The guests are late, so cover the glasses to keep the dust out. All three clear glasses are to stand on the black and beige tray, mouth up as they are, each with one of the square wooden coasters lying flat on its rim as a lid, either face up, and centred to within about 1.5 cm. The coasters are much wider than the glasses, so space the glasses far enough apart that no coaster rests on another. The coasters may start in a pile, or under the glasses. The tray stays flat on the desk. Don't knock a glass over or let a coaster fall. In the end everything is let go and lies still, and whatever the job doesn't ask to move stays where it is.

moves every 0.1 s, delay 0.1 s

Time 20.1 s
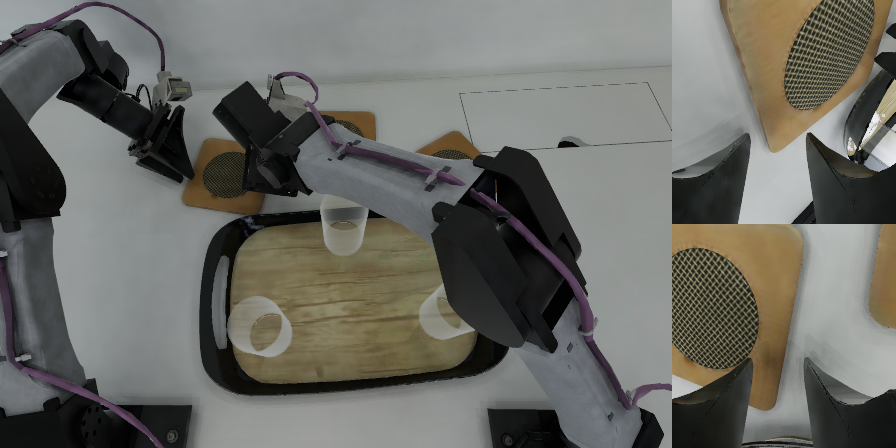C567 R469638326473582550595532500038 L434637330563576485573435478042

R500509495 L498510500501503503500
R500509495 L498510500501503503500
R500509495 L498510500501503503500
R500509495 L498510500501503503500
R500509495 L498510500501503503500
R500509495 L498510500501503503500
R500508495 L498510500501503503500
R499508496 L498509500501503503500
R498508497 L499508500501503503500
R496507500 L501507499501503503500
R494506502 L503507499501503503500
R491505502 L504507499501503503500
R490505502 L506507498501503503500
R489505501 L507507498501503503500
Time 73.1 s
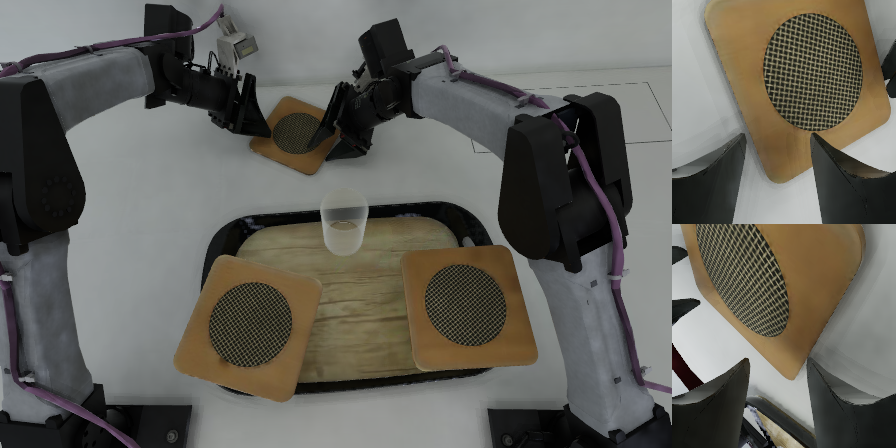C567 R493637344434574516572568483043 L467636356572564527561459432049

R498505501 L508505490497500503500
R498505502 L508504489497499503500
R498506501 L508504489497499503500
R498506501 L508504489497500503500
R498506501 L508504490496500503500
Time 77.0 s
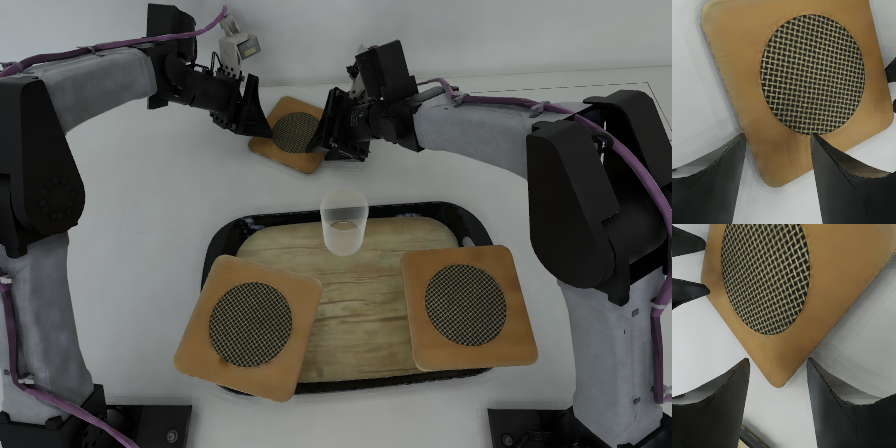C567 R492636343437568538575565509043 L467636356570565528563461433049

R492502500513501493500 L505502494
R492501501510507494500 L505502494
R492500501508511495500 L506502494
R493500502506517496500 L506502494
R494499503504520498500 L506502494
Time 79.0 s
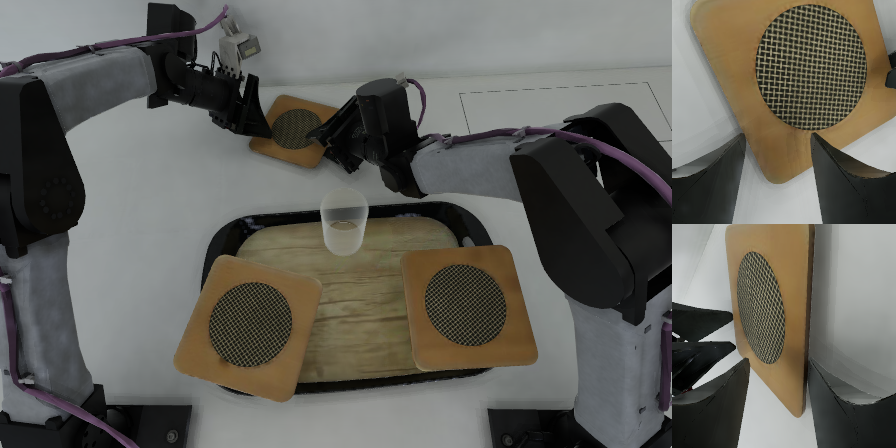C567 R492636348447553567553582478043 L467636356569566528564461434049

R492488500496492519500 L506502494
R493487500497493515500 L506502494
R494487500498494512500 L506502494
R495487500499495508500 L506502494
R496487500499496506500 L506502494
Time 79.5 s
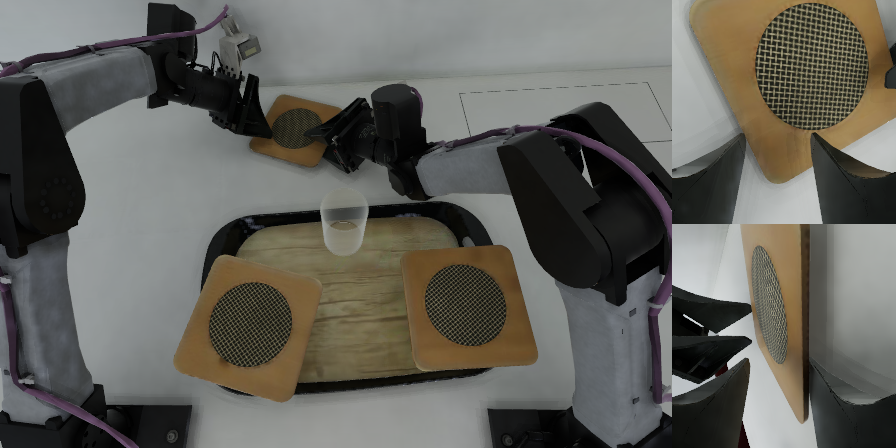C567 R490636349435544562539589478043 L467636356569566528564461434049

R496486500500497504500 L505502494
R497486501500497503500 L505502494
R497486501501497503500 L505502494
R497486502501498503500 L505502494
R498487504502499502500 L505502494
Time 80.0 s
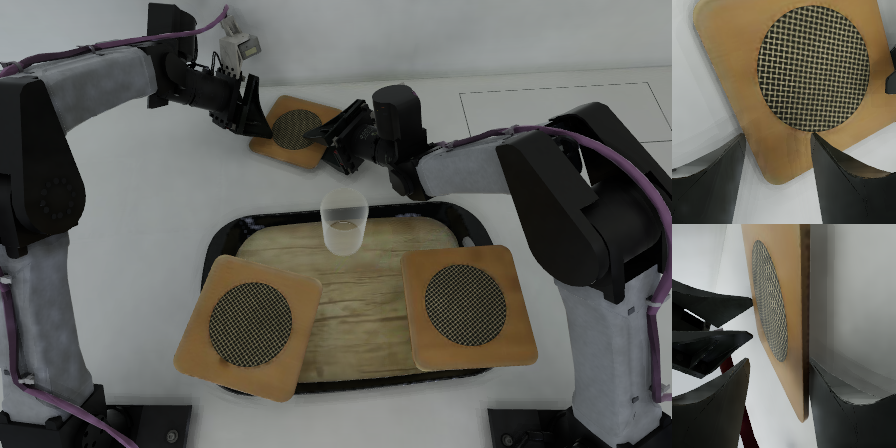C567 R490636347432544559538590477043 L467636356569566528564461434049

R499486505 L505502494
R499487506503500502500 L505502494
R499487506503501501500 L505502494
R498487506503501501500 L505502495
R499487506503501501500 L505502494
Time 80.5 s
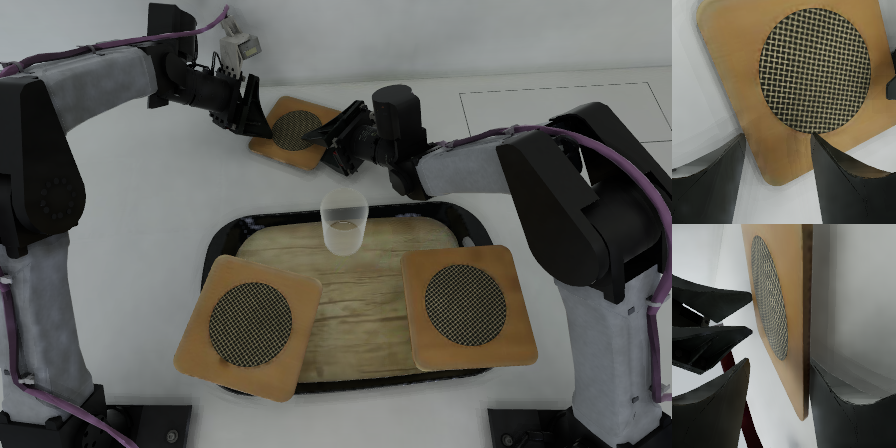C567 R489636347431544558538590477043 L467636355570566528564461434049

R499488506503501501500 L505502494
R500490504 L505502494
R500491503 L505502494
R500493502 L505502495
R500493502 L505502494
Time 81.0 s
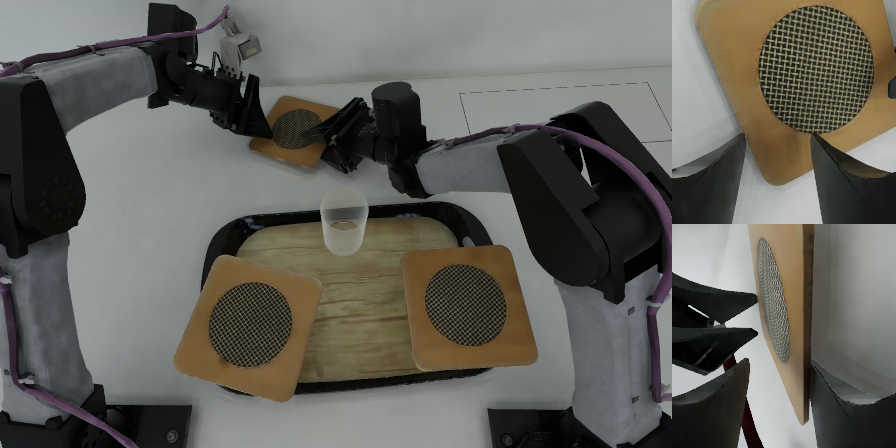C567 R489635347431543558537590477043 L467636355570566528564461434049

R500493502 L505502495
R500493502 L505502495
R500494501 L505502495
R499495501 L505502495
R500498501 L504502495
L504502495
L504502495
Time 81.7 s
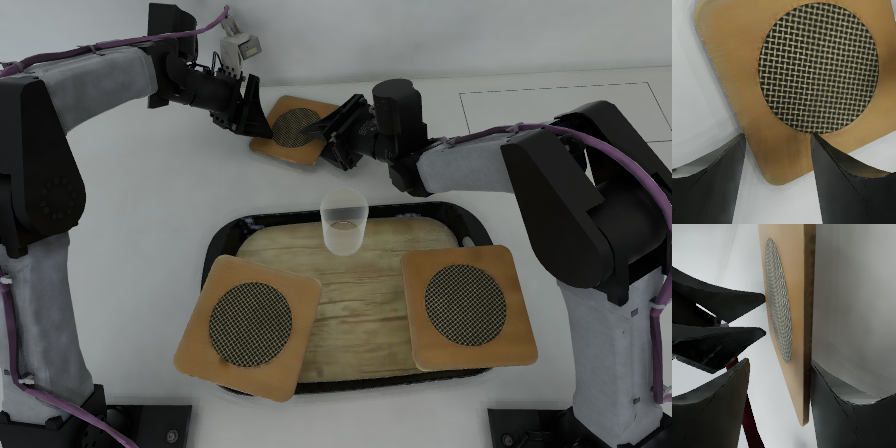C567 R489633348431542559536591479043 L467636355570566528564461434049

L504502495
R500500500500500500493 L504501495
R500500500500500500493 L504501495
R500499500500500500487 L501498495
R500497500500500500491 L499496495
R500495500500500500486 L495491496
R500493500500500500490 L491487498
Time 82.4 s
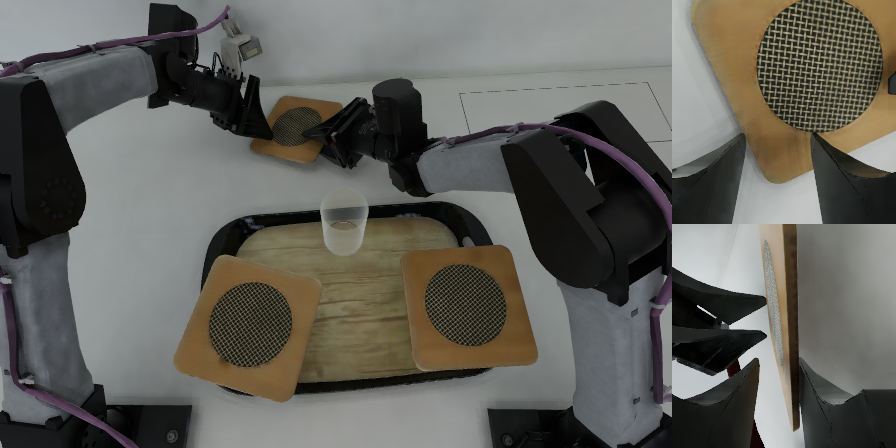C567 R489633348431542559536591479027 L467636354570567526563460434049

R500491500500500500486 L486482501
R500491500500500500491 L483478504503500500500
R500490499499500500491 L479471507505499500500
R500490499499500500495 L475465510507499499500
R500487499499500500492 L470455510509498499500
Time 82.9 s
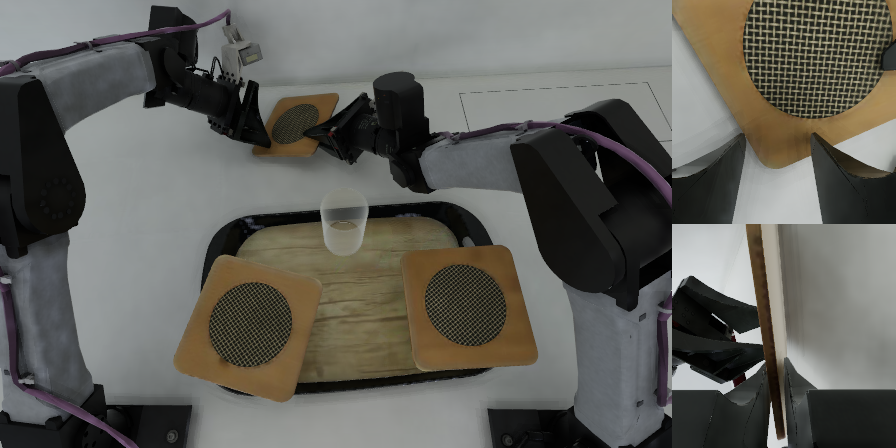C567 R489629348431542559536591479007 L467636349570569518562454436049

R500482500500500501493 L467445511511498500500
R500475499501499502494 L464435510514498501500
R501471499501498504495 L463425512517497501500
R504467494502494508495 L457421512519493504500
R508464490502491512495 L451424509518488507500
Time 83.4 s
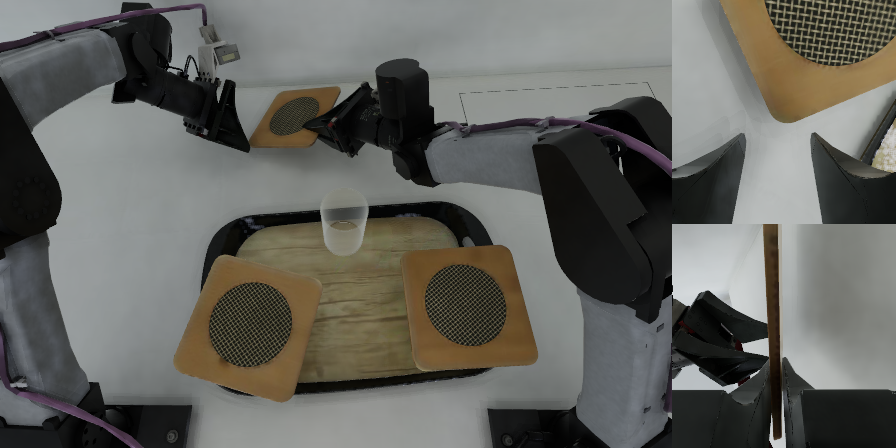C567 R489622348430540559536591481006 L458629344569571515563450441049

R514464479502485514495 L442434502514482513500
R518470466499480514495 L436446496509476517500
R521476452496476511495 L431452493506471519500
R522478444494473509495 L429454492505469520500
R524477438495472508495 L431455492505469520500
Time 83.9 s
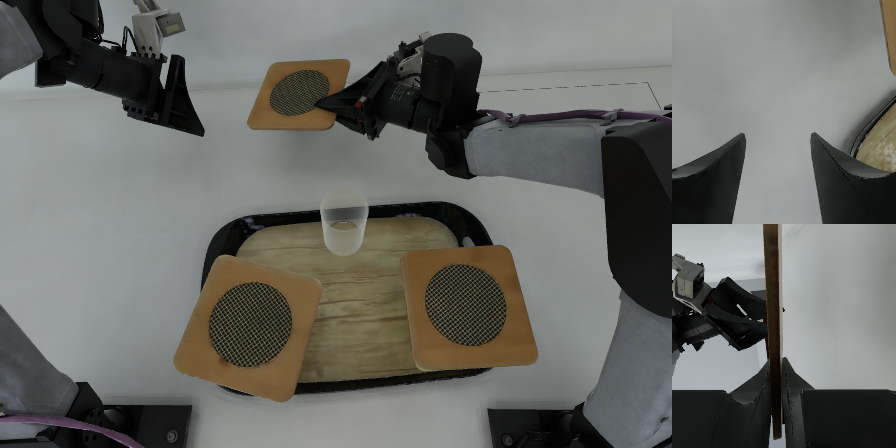C567 R495605342416523549522597492006 L440615340552579531581465454049

R525477436496471507495 L433456492506470520500
R527485433496470506495 L444460494506475516500
R528492432496469505495 L453463496507480513500
R529500431497468503495 L466468500508486509500
R530504432498469503495 L475470501508490506500
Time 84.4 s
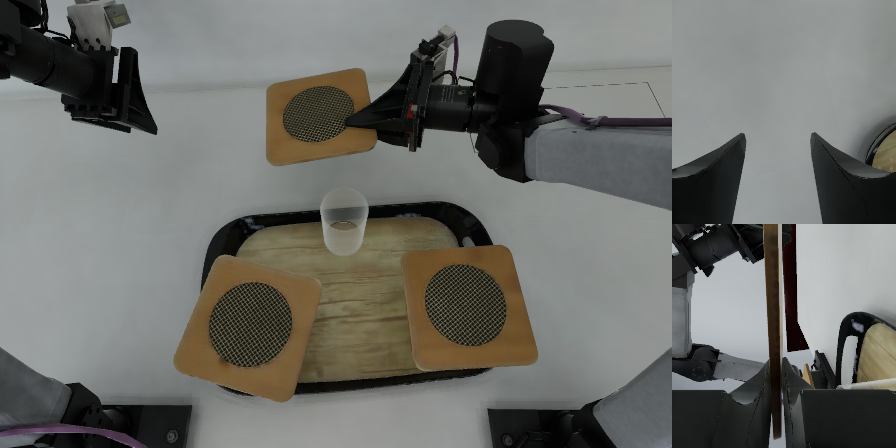C567 R506594323404517521516599494006 L424610336527588539596480478049

R527507440501472505495 L480471502509493505500
R523508448504476506495 L482470503509494504500
R517515461505481506495 L483470503509495503500
R512518472507486506495 L483468504510495503500
R508519484508491506495 L486471504509496503500
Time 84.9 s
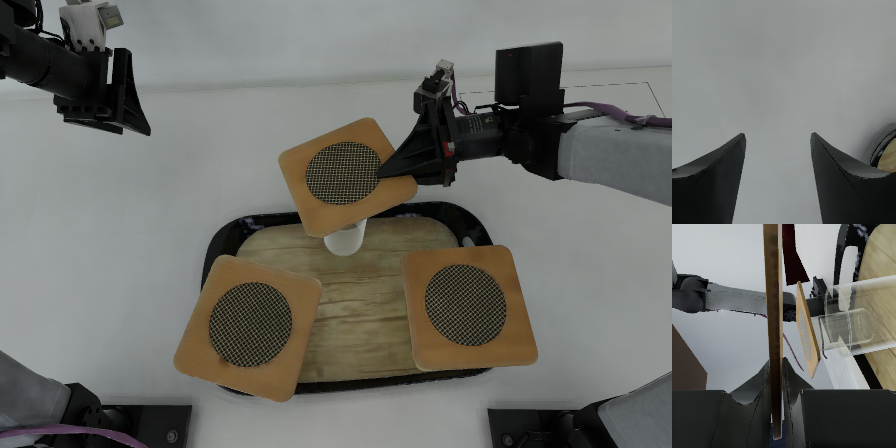C567 R514596305402517494518598493006 L422609335523589540597483482049

R506523490505493505495 L491478504507498502500
R505526492499495504495 L496488504505499501500
R504529492496496503495 L498495504
R504525492494497503495 L499497503
R504522489492497503495 L500497501
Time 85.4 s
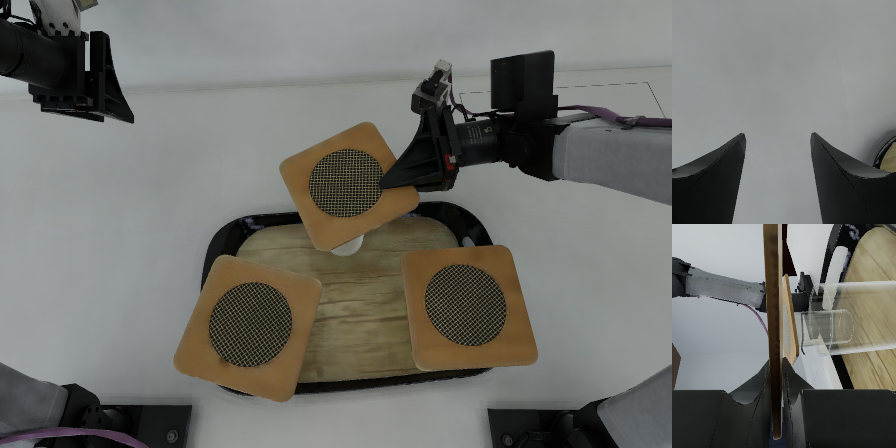C567 R515600304402516491515599506006 L419603336520587546598486484049

R504520489491497502495 L500498501
R504518489489497502495 L500498501
R504517489489497501495 L500498501
R504516489489497502495
R504516490490497502495
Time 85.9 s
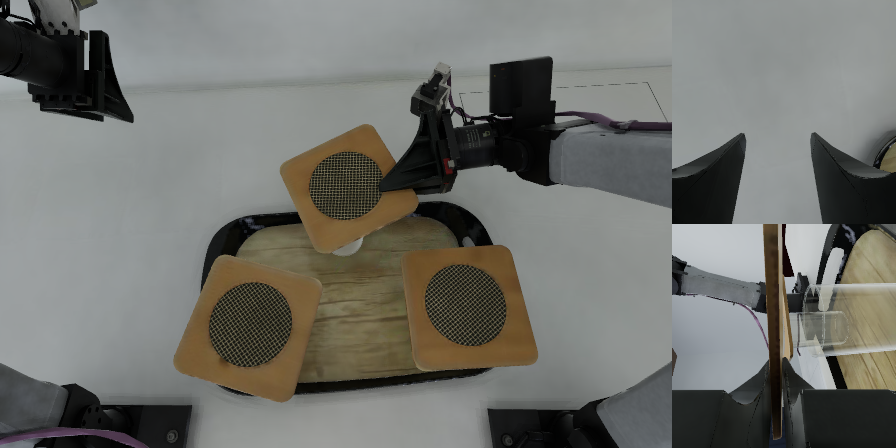C567 R515602304402515491514599507006 L419603336520586546598487484049

R504512492492498502495
R502506494494498501495
R501501497497499501495
hold
hold
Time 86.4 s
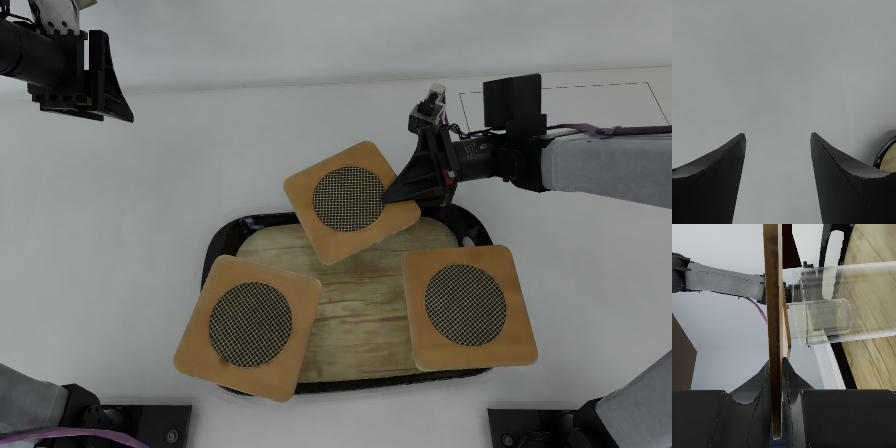C567 R516605301402513488513599499006 L419602336520586547598487484049

hold
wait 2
R499503498500500499495
R498505497500500498495
R497506497
R497507497502500497495
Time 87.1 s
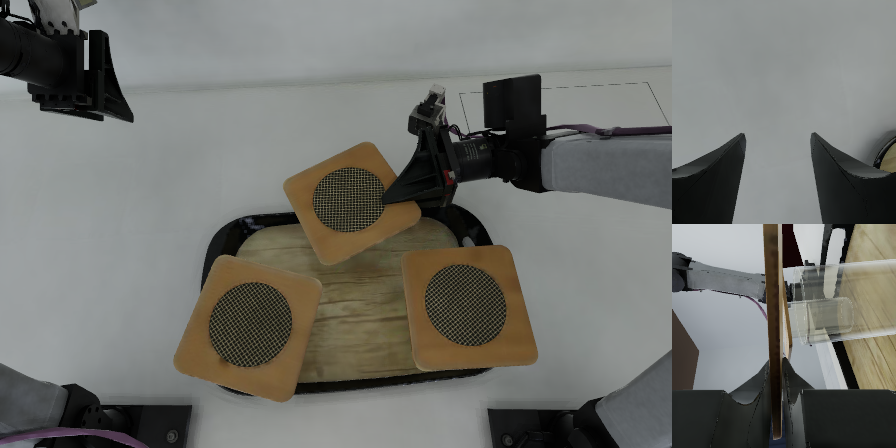C567 R516605301402512487513599497006 L419602336520586547598487484049

R497508498503500496495
R497508500504501496495
R497505503507501498495
R497503503506500498495
R497502501503500498540
